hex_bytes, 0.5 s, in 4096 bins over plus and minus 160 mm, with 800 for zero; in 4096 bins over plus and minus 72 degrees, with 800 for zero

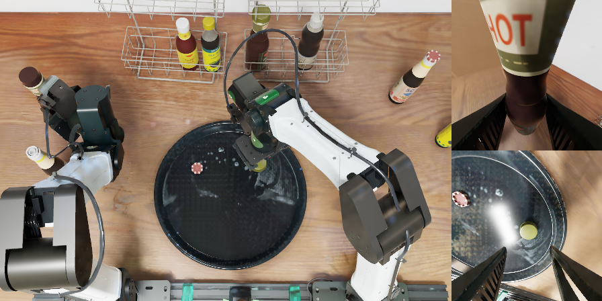R 75 814 282, -2 100 1, 83 1 55, 65. L -373 731 371, -79 27 55, 57 -1 82, 53. Camera 896, 0 94 34, 100 0 0

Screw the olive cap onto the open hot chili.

7E2814A2C8008008004AE800800800800800800DE8
